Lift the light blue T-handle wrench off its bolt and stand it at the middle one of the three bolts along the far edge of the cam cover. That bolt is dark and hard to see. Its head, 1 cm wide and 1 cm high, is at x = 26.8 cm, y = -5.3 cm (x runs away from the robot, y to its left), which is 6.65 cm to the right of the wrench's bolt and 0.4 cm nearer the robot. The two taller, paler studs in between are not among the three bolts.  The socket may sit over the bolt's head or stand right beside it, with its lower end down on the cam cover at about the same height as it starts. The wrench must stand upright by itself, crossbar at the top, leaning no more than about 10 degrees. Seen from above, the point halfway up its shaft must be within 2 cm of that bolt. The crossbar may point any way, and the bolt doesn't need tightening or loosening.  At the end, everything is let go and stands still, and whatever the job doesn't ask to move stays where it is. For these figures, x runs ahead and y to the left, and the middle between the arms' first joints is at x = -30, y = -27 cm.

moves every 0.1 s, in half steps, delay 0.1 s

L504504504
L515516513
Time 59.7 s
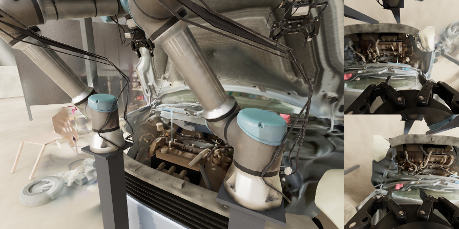C515 R614481426524588541413501549088 L459484512524589539413501550088

L534534528
L555560547
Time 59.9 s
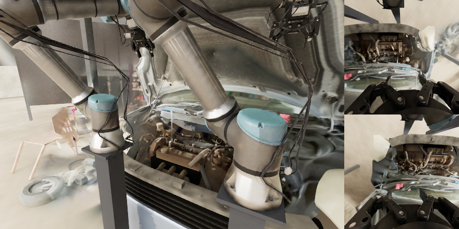C515 R614481426524588541413501549088 L460484513524589539413501550088

L576586562503500500500
L593614576
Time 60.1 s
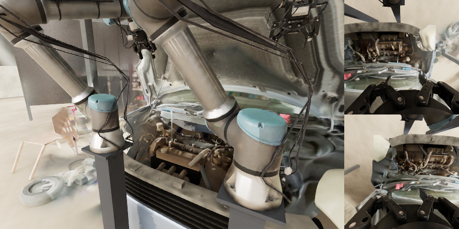C515 R614481426524588541413501549088 L463487515524589539413501550088

L606642582
L611668583503498500500
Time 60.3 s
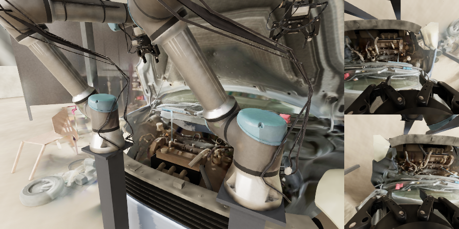C515 R614481426524588541413501549088 L468493520524589539413501550088

L612690579
L606708571504498498500
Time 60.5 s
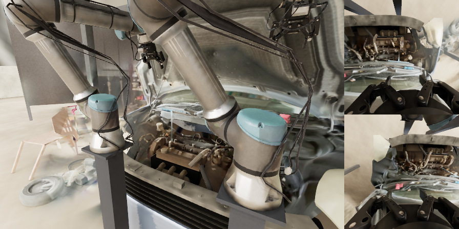C515 R614481426524588541413501549088 L475503525524589540413501550088

L595722559
L580730545
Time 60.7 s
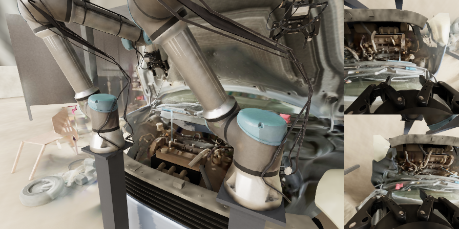C515 R614481426524588541413501549088 L482515530524588541413501550088

L562732529504500498500
L545728513
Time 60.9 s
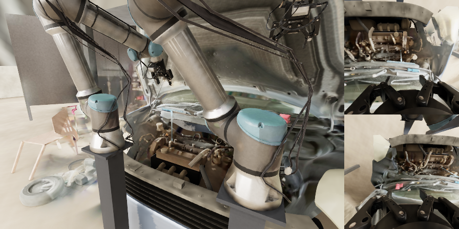C515 R614481426524588541413501549088 L487529533524588541413501549088

L528716498504500498500
L511700485504498498500
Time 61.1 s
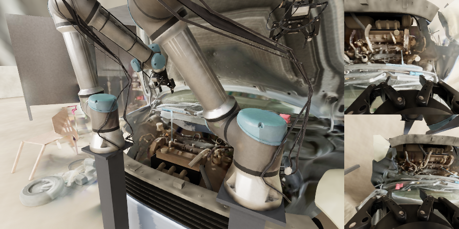C515 R614481426524588541413501549088 L490543534524587542413500549088

L497682476
L486660471504498498500
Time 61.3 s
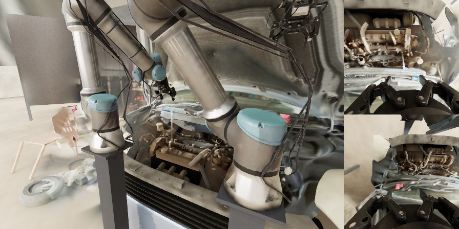C515 R614481426524588541413501549088 L491555534524587543413500549088

L480636469
L479610470
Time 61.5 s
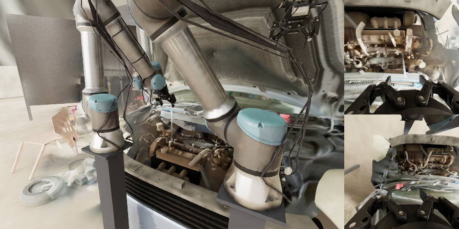C515 R614481426524588541413501549088 L491565532525587543413500549088

L479584473
L483558480
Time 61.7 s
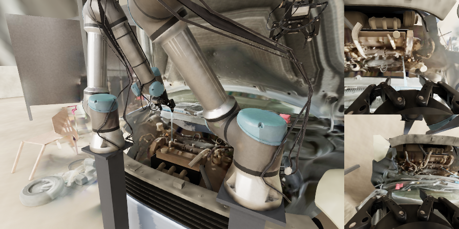C515 R614481426524588541413501549088 L490573530525586544413500549088

L488536486
L493522493
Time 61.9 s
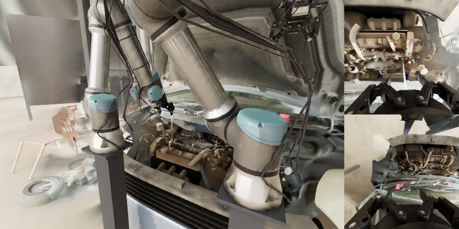C515 R614481426524588541413501549088 L488577529525586544413500549088

L496512496
L499506499
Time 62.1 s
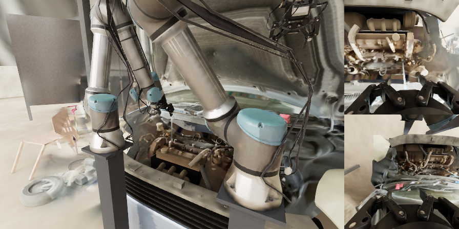C515 R614481426524588541413501549088 L488578528525586544413500549088

hold
hold
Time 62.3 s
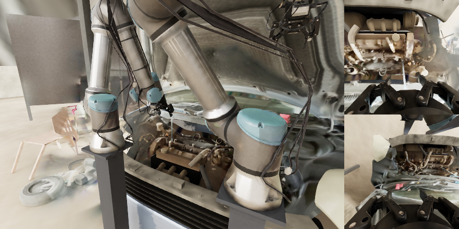C515 R614481426524588541413501549088 L488578528525586544413500549088

hold
L505510507505500497484
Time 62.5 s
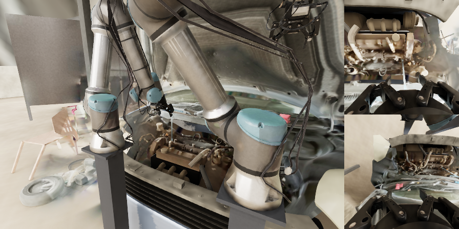C515 R614481426524588541413501549088 L488578528525586544413500549088

L508518512510500495484
L511526521512500492484
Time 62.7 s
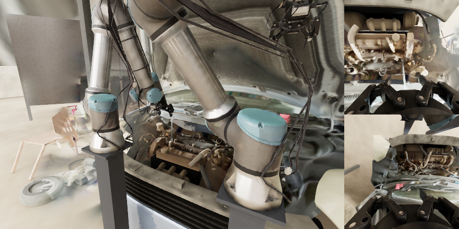C515 R614481426524588541413501549088 L488579528525586545413500549088

L513532525514500494490
L514536526515500492495
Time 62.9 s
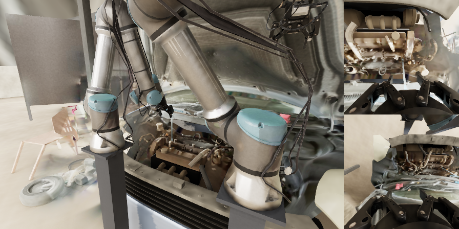C515 R614481426524588541413501549088 L489580530526584547413500549075

L513530522511500494500
L513530522512500492485
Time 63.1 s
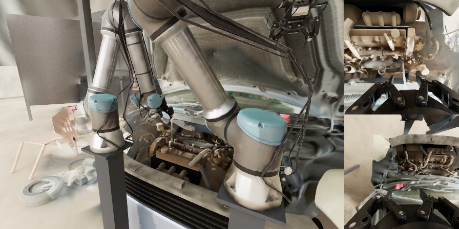C515 R614481426524588541413501549088 L489582531527582549413500548072

L514532523512500492485
L514532526515500492485
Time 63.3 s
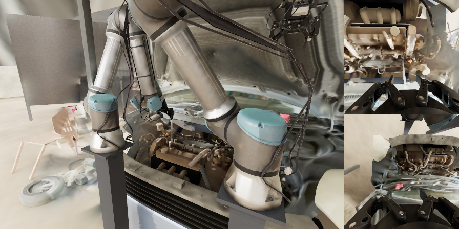C515 R614481426524588541413501549088 L490584532529581551413500548073

L514534529515500492490
L516536530515500492494
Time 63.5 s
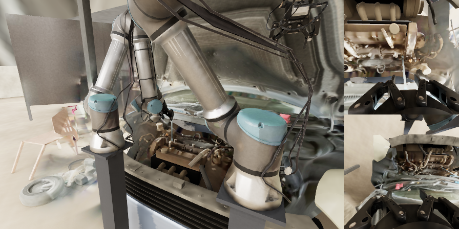C515 R614481426524588541413501549088 L491586534530579554413500548060

L513530525512500492500
L514530526512500492484
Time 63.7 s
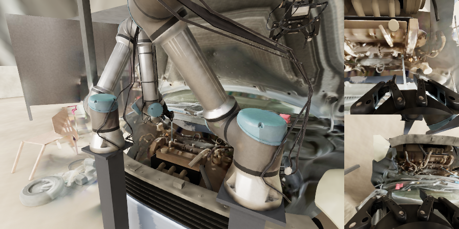C515 R614481426524588541413501549088 L492588536531577556413500548057

L514528526512500492484
L514528526514500494484
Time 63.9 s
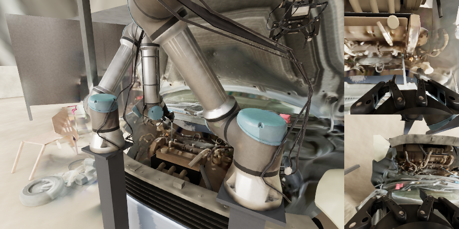C515 R614481426524588541413501549088 L493590537532575558413500549057

L514528526514500494490
L514528526514500494494
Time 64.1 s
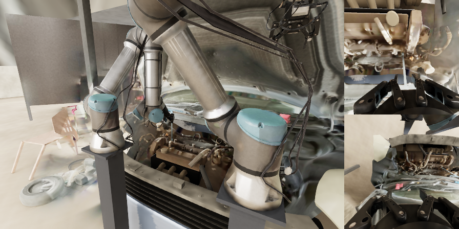C515 R614481426524588541413501549088 L494592539534573560413500549044

L513526525511500494500
L511522521510500495500
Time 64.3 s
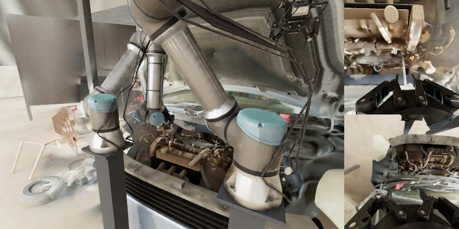C515 R614481426524588541413501549088 L494593540534571562413500548041

L510520519507500495494
L508518518505500497494
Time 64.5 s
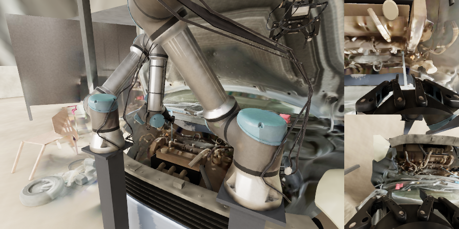C515 R614481426524588541413501549088 L495595541535569563413500549041

L509516516505500497494
L508516515
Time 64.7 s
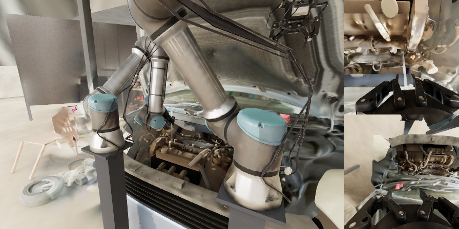C515 R614481426524588541413501549088 L496596542536568564413500549039

L508514515
L506512514
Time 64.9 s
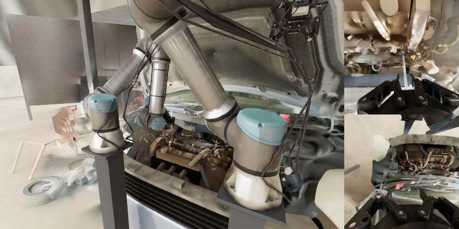C515 R614481426524588541413501549088 L496597543536567565413500549035

L505512512
L506510511501500499500
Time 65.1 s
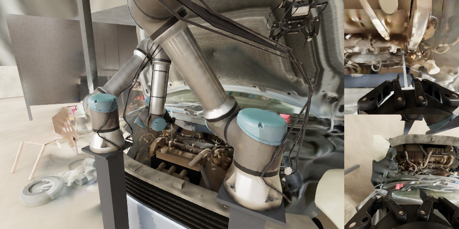C515 R614481426524588541413501549088 L497598544536567565413500549035

L505510510
L505508510
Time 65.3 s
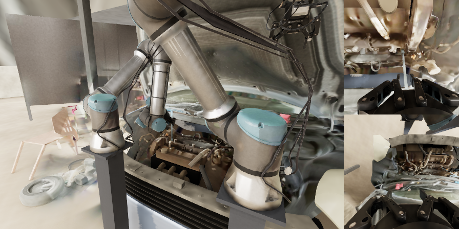C515 R614481426524588541413501549088 L497598545536566565413500549035

L503508508
L503506508501500499500
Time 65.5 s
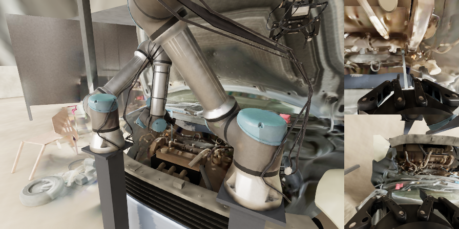C515 R614481426524588541413501549088 L497599545537566565413500549035

L505506507
L505506507
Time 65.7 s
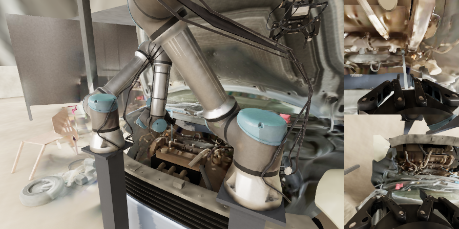C515 R614481426524588541413501549088 L497599546537566566413500549035

L505506507
L503506505503500500500
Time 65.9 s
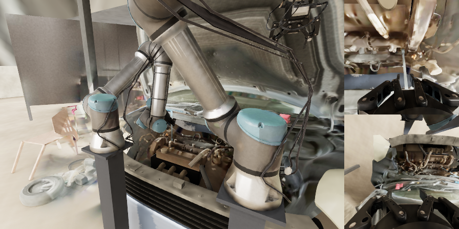C515 R614481426524588541413501549088 L498600546537566566413501549035

L503506505
L502506507
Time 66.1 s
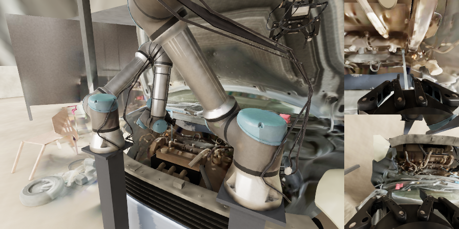C515 R614481426524588541413501549088 L498600546537566566413500549035

L502504507
L505504507
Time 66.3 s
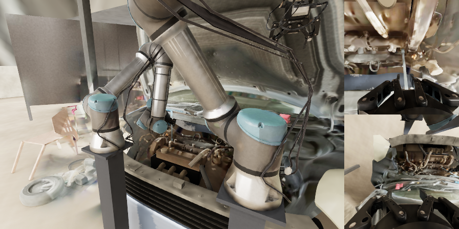C515 R614481426524588541413501549088 L498600547537565566413500549035

L503504505
L503504505
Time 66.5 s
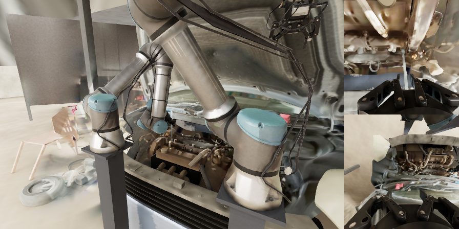C515 R614481426524588541413501549088 L498601547537565566413500549035

L502504504
hold
